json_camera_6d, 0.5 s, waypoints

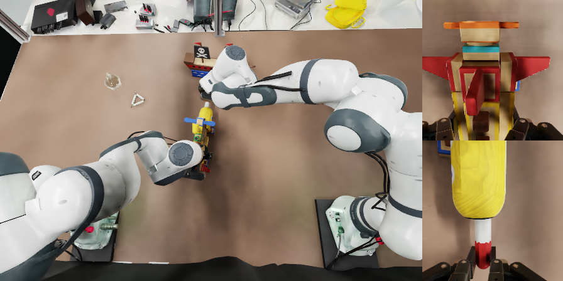R -15 -207 1010, -28 25 93, -95 -23 -22, 21. L -57 60 933, 8 6 99, -98 -15 9, 64. Camera 946, -4 -32 -95
{"right": {"position": [-0.015, -0.207, 1.010], "rotation": [-0.157, 0.940, -0.304, -0.947, -0.231, -0.223], "gripper": 0.021}, "left": {"position": [-0.057, 0.060, 0.933], "rotation": [-0.158, 0.986, -0.046, -0.984, -0.153, 0.091], "gripper": 0.064}}

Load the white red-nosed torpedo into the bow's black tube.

{"right": {"position": [-0.018, -0.164, 0.998], "rotation": [-0.160, 0.933, -0.322, -0.954, -0.230, -0.193], "gripper": 0.000}, "left": {"position": [-0.055, 0.040, 0.935], "rotation": [-0.148, 0.988, -0.032, -0.985, -0.145, 0.089], "gripper": 0.024}}
